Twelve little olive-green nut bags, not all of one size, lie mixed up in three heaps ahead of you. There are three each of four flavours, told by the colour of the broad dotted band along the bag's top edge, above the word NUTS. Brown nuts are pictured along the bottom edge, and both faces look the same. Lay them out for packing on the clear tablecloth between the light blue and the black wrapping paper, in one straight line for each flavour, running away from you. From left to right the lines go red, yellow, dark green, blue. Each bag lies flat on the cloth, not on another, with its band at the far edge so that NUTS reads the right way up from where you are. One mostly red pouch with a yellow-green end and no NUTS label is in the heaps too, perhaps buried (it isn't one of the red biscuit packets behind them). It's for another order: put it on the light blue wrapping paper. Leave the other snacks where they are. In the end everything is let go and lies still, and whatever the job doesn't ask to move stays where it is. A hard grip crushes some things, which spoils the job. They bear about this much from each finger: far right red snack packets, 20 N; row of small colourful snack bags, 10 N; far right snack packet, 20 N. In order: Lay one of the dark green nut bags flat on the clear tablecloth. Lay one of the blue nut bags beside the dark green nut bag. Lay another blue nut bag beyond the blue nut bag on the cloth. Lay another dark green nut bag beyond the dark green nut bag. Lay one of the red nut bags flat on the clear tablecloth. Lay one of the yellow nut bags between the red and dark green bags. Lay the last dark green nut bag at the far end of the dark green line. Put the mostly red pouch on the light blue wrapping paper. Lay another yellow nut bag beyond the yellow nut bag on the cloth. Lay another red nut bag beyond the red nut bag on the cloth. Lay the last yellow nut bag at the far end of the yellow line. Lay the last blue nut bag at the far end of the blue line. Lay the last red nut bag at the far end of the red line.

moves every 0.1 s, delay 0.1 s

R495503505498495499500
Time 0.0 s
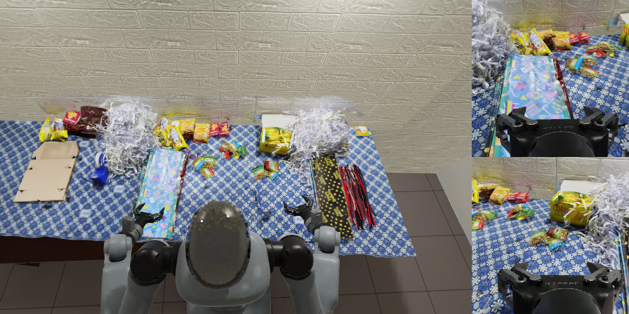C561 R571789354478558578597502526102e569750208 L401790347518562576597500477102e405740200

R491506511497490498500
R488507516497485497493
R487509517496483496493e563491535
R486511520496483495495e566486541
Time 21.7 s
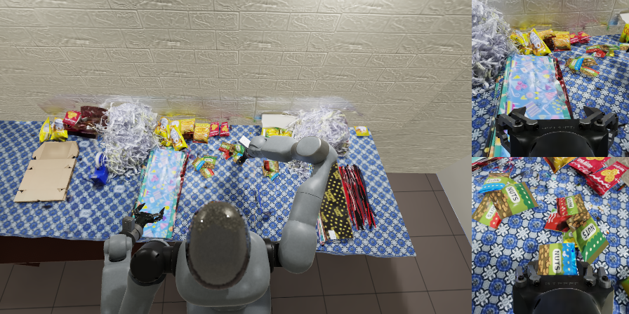C561 R507816420473592527562496578066e575683354 L401790347518562576597500477102e405740200

R512502463500493500500
R511502462499492500500
R511501463499492501500
R512502464499493501500
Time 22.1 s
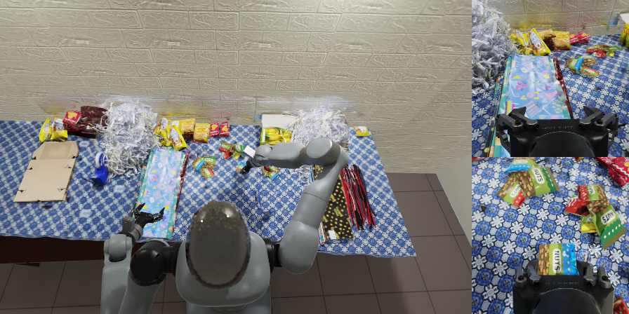C561 R511817405470592524553496585066e583680350 L401790347518562576597500477102e405740200

R511502463500493501500
R511501463500493501500e526502485
R511501463499493501500e528504484
R510501464499493502500
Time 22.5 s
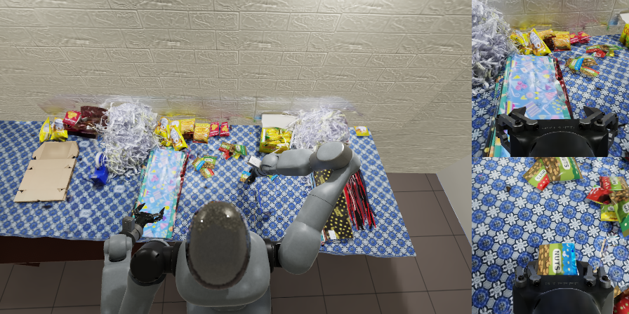C561 R516818391467592520544496590066e591679345 L401790347518562576597500477102e405740200

R509502462500493502500
R512502463500493502500
R511501463500493502500
R512501464500493501500
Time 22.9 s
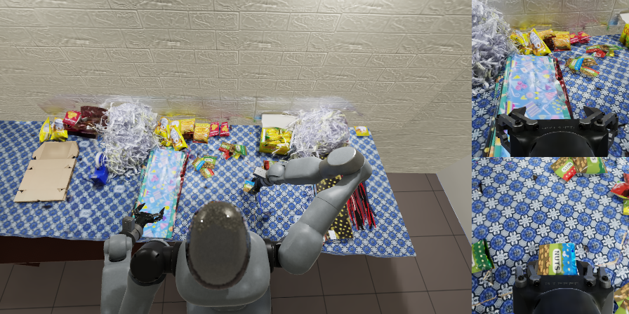C561 R519818376462591517534497594066e599679339 L401790347518562576597500477102e405740200

R511501463500493501500e523505481
R511501463500493502500e525507478
R510502463500494502500
R510502463500493502500
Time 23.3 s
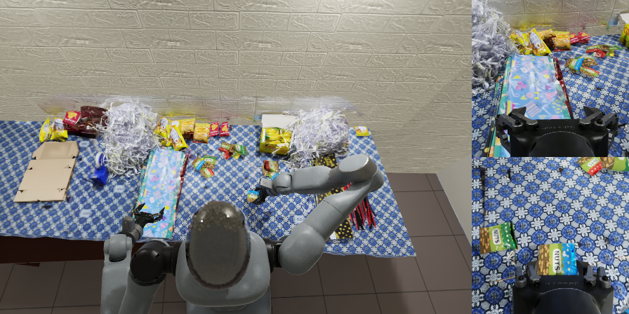C561 R524819362459590514524496597066e607680331 L401790347518562576597500477102e405740200

R510504464500492502500
R511508465500492502500e517508482
R508507473500494502500e514509485
R505512481500495502500
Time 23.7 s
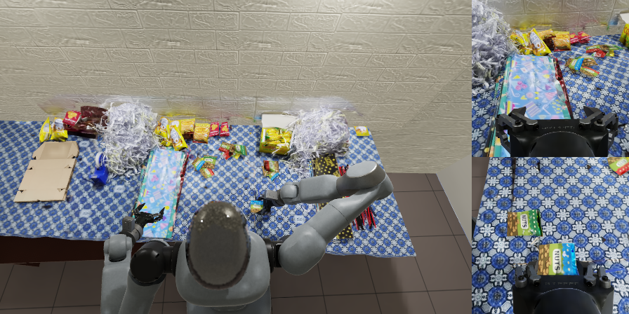C561 R527821349456589510512495599066e612681326 L401790347518562576597500477102e405740200

R503516486500493502500
R505517489500494501500
R504515494500497501500
R502513497
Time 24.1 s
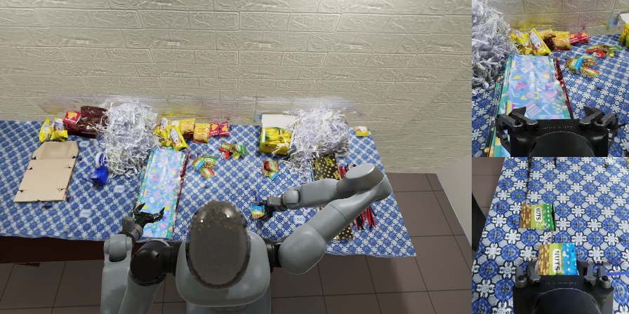C561 R528826343453588507505495600066e613684326 L401790347518562576597500477102e405740200

R501512498500499500500
R500508500
R500507500
R500506501
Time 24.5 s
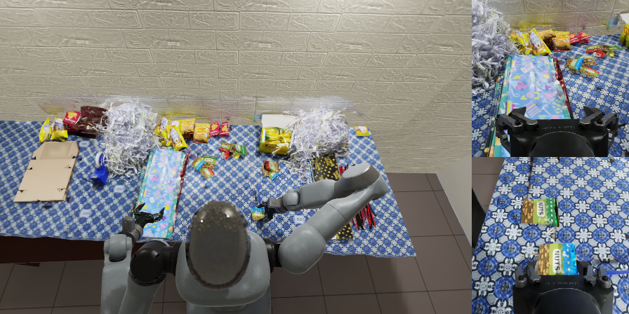C561 R529831342452588506504495600066e612688328 L401790347518562576597500477102e405740200

R499506500e501507500
R499506501e502507500
R500505501
R501503501500499500514
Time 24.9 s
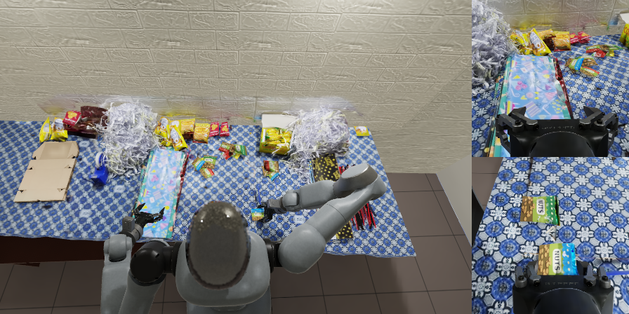C561 R529833342452588506504495600066e612690328 L401790347518562576597500477102e405740200

R500502501500499500512
R499501501500500500509
hold
hold
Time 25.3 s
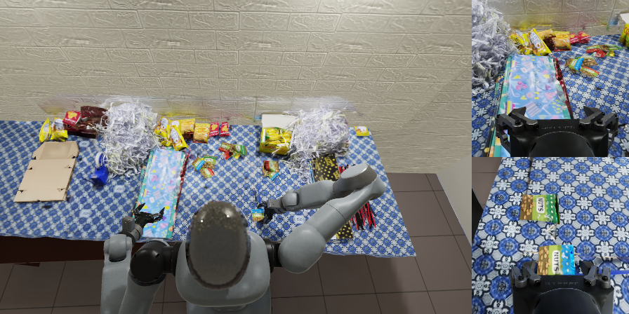C561 R529834342452588506503495600078e612690329 L401790347518562576597500477102e405740200

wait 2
R502496499 L503502507500504504500
R504492499 L507504515499508507500
R508486500 L511505522499512509474e451496522
R510483500 L511507524499514511474e443492528
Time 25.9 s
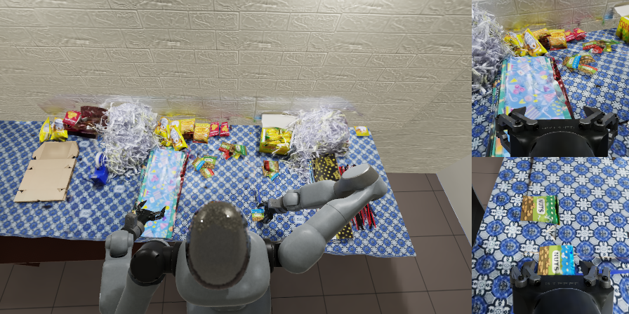C561 R530832342452588506503495600078e613688327 L403791351519564574595506470099e398740204

R512475504 L512508525499515511481
R512468507 L512508527499515510495
R507477508e513488475 L507506518499509506500
R512481512504497498500e511490478 L506506514499507505500e470490524
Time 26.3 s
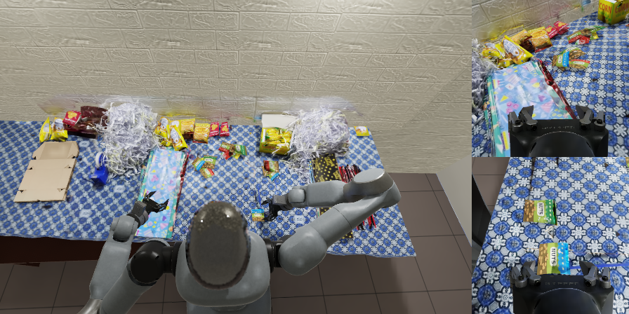C561 R534822343452588505503496600078e617681319 L408794361524568570585520451076e377738218

R518479515505495497500 L508507516499509507500e466485530
R522475521506495496500 L509506519500510508500
R525481521506494496524 L508507519500510507500
R526486523506493495524 L508507519499510507500e470484539
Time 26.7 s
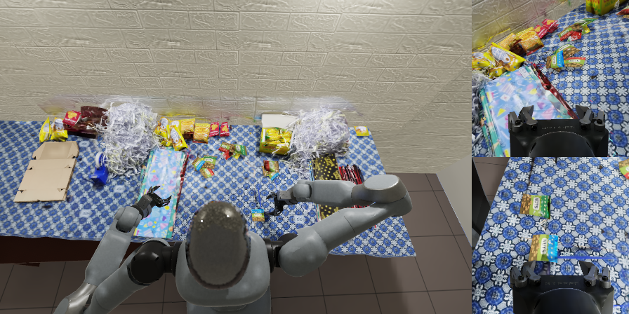C561 R541814349456590507495489599081e619675311 L412796367526570566576527441076e366734230

R529489524506493494517 L507506520499510507500e469479542
R518492516504495496505e503497490 L505504512500506504500
R519493515504495496500e505499489 L504505511500506504500
R523491519505494496500 L507506515499509505500
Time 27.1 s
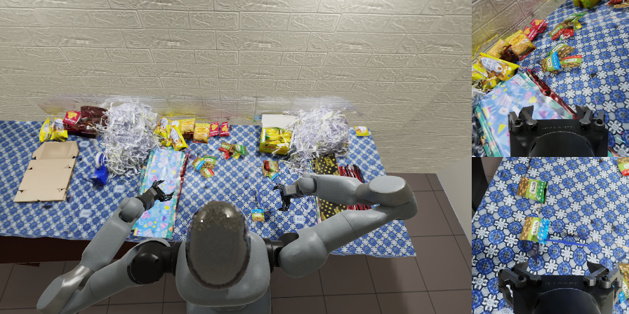C561 R551810355462592509485484597102e619671307 L415798374528573563566532432076e356728244

R529488525506493495500 L507505521500510507500e476470548
R519493516504496496500 L504505512499506504500e484474533
R519493516504495496500 L503505510499506505500
R524492518504493495500e503499493 L506506515499509506500
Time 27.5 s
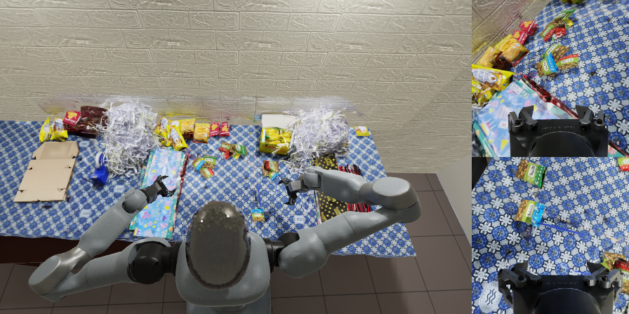C561 R559807362466593512475479595102e619669305 L418800379530575559555537425076e350720259

R531489525505492493500e503500492 L507505520499511507500e492481543
R517492517504496497500 L501504512499506504500e497494523
R517492517504495496500 L503505514499507505500
R523491518505491494500 L508507520499511507500
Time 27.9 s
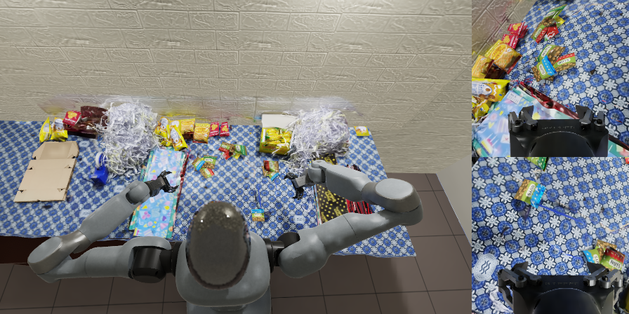C561 R568804369472595514465476591102e620668303 L421801385531578554542540419076e348716272

R524491519505492494500 L509504521500509504500
R522492517504492493500e501499497 L507505524499510506500
R523492517505489491500e500499498 L510508527498514508500
R519491518506487491500 L513507532498515508500
